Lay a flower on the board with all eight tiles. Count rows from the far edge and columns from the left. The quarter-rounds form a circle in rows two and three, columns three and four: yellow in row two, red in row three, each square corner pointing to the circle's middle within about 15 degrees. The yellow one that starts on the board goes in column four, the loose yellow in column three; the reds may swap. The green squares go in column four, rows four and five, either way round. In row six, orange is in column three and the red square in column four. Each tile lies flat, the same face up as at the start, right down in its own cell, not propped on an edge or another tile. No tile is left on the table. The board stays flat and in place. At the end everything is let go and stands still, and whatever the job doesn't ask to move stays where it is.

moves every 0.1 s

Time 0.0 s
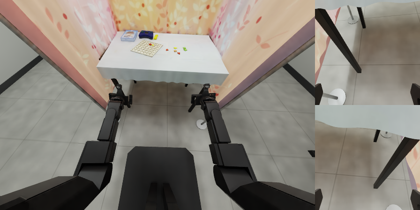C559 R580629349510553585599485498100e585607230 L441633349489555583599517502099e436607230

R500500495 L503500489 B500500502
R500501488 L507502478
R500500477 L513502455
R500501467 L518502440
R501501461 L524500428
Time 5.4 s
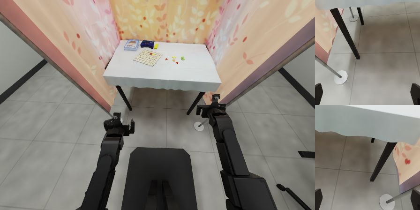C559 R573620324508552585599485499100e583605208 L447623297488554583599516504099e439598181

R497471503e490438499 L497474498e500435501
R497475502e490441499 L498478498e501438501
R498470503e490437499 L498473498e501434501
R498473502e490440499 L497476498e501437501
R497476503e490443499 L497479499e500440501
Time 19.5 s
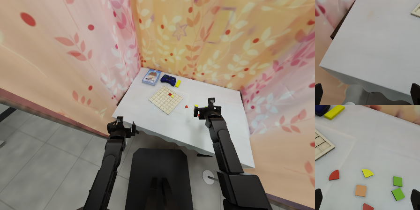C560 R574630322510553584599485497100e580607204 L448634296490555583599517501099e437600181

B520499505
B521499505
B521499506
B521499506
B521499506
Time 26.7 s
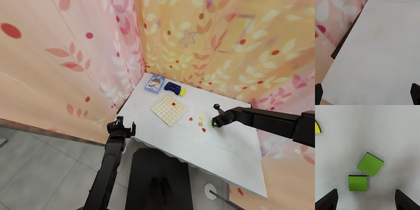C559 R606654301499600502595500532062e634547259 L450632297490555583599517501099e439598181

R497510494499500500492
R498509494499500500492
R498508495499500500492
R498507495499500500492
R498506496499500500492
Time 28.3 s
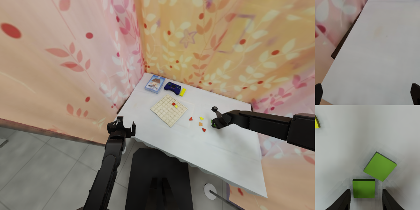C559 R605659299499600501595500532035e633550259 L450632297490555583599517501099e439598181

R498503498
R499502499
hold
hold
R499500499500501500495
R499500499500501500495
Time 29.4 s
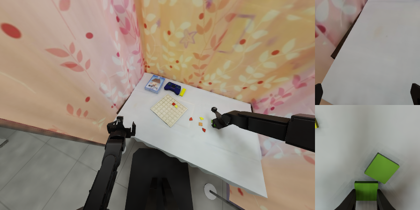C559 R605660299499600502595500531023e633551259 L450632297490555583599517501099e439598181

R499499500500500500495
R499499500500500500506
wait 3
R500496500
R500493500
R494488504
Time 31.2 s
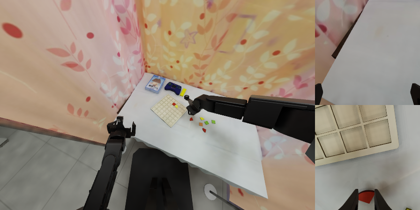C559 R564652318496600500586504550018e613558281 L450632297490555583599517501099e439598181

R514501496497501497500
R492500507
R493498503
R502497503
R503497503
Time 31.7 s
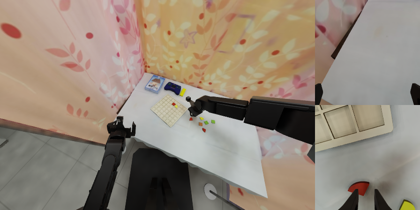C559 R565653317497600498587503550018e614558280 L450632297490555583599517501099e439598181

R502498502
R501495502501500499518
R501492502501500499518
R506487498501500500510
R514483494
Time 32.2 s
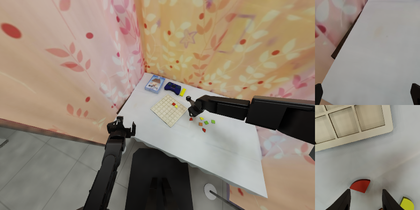C559 R566651317497600499587503550035e616556278 L450632297490555583599517501099e439598181

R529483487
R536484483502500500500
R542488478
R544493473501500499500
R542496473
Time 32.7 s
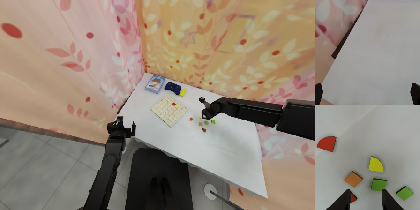C559 R585645309498600503587500549035e629547268 L450632297490555583599517501099e439598181

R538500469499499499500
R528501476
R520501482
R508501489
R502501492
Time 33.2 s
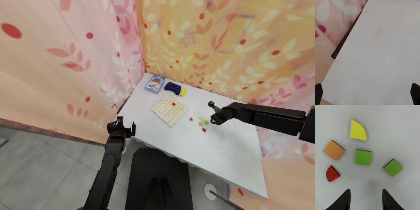C559 R596644302499600503587499549035e635543260 L450632297490555583599517501099e439598181

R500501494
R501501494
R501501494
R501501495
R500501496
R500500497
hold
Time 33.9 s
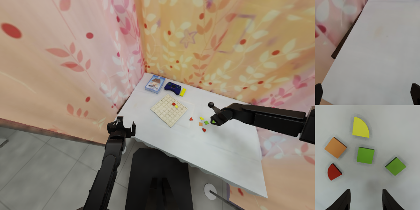C559 R596645301499600502587500550035e635543260 L450632297490555583599517501099e439598181

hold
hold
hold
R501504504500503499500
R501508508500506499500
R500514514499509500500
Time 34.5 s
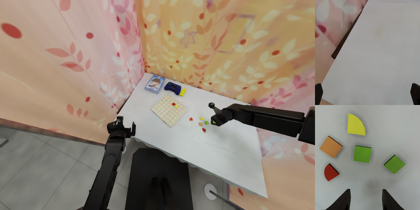C559 R597647301500600501589499546035e634544261 L450632297490555583599517501099e439598181

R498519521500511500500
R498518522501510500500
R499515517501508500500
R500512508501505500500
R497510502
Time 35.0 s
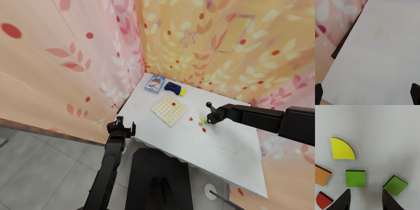C559 R596655305500600501593499536035e630550265 L450632297490555583599517501099e439598181

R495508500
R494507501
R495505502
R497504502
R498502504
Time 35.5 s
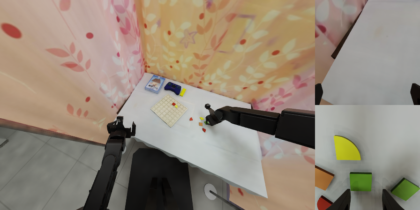C559 R595658304500600501594500535035e629552265 L450632297490555583599517501099e439598181

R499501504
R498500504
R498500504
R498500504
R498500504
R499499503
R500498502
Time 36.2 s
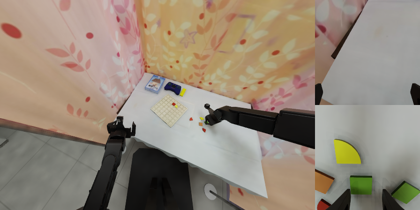C559 R594658305500600501594500535035e629553265 L450632297490555583599517501099e439598181

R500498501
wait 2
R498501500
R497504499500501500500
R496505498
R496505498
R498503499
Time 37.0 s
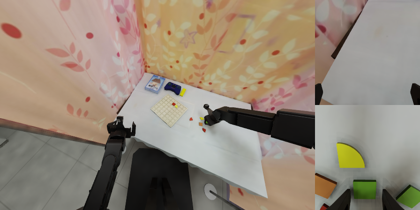C559 R593659305500600501594500534035e628554265 L450632297490555583599517501099e439598181

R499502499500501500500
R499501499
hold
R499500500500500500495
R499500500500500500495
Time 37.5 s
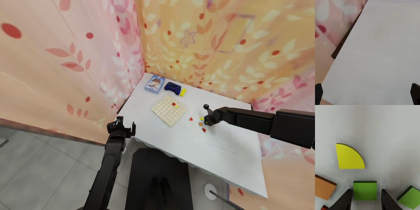C559 R593660305500600501594500533032e628554265 L450632297490555583599517501099e439598181

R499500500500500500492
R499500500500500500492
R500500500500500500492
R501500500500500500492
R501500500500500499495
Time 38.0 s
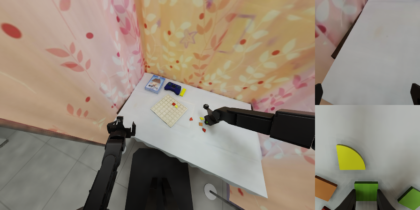C559 R593660305500600501595500533023e628555265 L450632297490555583599517501099e439598181

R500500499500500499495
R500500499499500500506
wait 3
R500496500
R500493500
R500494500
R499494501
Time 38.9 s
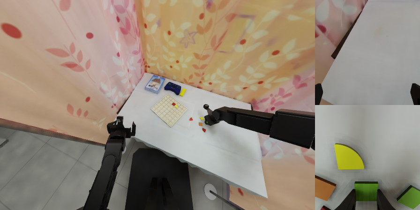C559 R593660305501600501595499532023e628555265 L450632297490555583599517501099e439598181

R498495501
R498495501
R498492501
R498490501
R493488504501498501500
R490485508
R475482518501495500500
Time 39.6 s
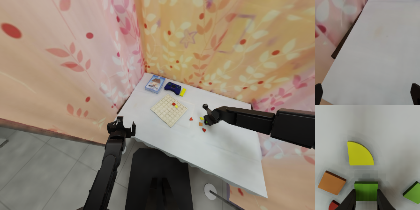C559 R591657304501600499594499533023e626554267 L450632297490555583599517501099e439598181

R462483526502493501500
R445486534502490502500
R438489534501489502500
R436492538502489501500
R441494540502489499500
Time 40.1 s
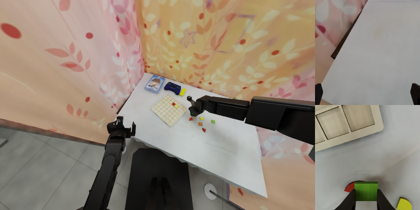C559 R562650321499600500588501548023e611555283 L449629298490555583599517501099e438595183

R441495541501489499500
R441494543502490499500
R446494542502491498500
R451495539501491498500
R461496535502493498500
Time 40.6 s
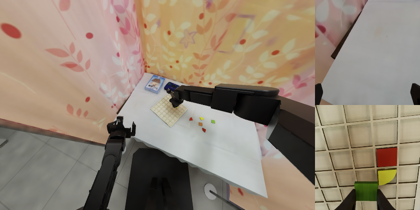C559 R531648338497600500576502565023e585558298 L449629298490555583599517501099e438595183

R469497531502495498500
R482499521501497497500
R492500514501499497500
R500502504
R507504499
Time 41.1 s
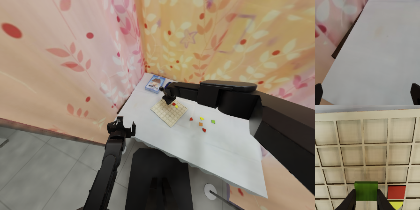C559 R523652342498600500573501568023e573560301 L450632297490555583599517501099e439598181

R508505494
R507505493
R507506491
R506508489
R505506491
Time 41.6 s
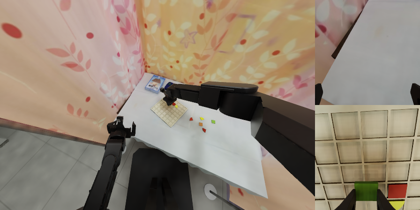C559 R524654341499600501574500568023e575561300 L450632297490555583599517501099e439598181

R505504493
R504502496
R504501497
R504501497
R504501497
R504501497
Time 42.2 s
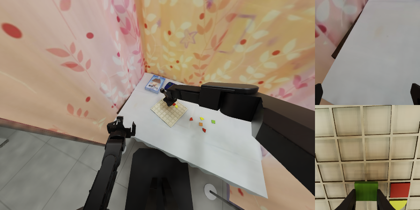C559 R525654340499600501573500568023e575562300 L450632297490555583599517501099e439598181

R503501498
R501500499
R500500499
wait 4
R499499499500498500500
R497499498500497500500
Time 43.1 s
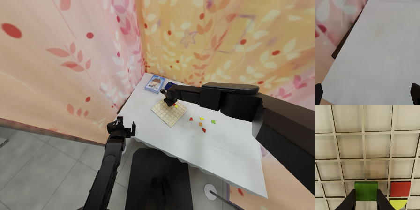C559 R525655339500600501572500569023e576562299 L450632297490555583599517501099e439598181

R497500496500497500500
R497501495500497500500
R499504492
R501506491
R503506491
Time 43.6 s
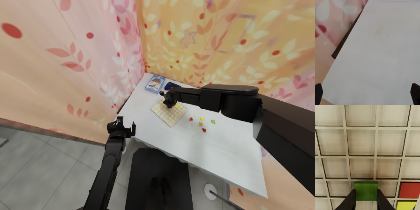C559 R525657336500600501570500572023e576563299 L450632297490555583599517501099e439598181

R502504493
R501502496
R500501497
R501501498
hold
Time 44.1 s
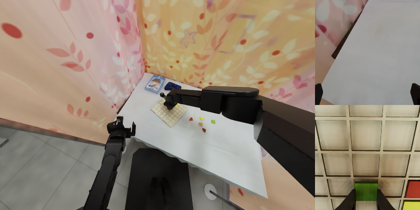C559 R525658334500600501570500572023e577564298 L450632297490555583599517501099e439598181

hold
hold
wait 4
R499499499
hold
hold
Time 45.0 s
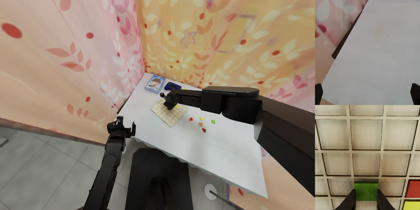C559 R525658334500600501570500572023e577564298 L450632297490555583599517501099e439598181

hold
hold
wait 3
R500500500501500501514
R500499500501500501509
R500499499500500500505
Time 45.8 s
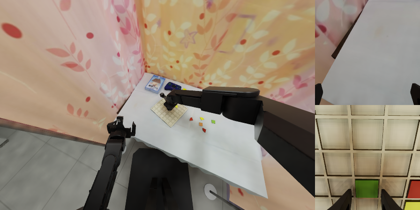C559 R525658334499600501570500572033e577564298 L450632297490555583599517501099e439598181

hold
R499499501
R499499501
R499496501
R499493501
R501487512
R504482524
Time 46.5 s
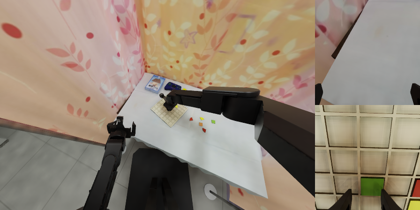C559 R525658333499600499568501573033e577563298 L450632297490555583599517501099e439598181

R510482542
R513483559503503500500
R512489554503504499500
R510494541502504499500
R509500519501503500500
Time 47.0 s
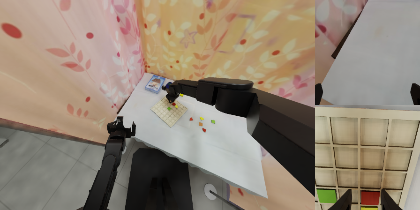C559 R530655349499600499568501573033e570559302 L450632297490555583599517501099e439598181

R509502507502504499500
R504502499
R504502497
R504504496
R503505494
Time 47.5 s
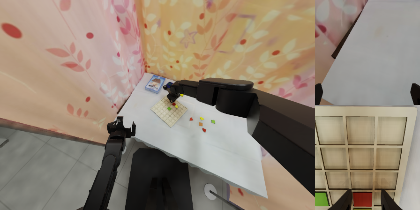C559 R531656350500600501570499571033e570559302 L450632297490555583599517501099e439598181

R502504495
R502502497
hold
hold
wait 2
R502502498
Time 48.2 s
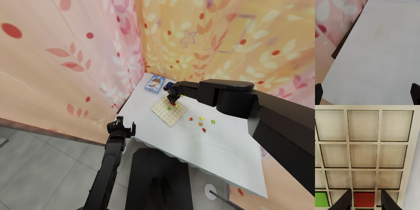C559 R532657349499600501570499572033e571560301 L450632297490555583599517501099e439598181

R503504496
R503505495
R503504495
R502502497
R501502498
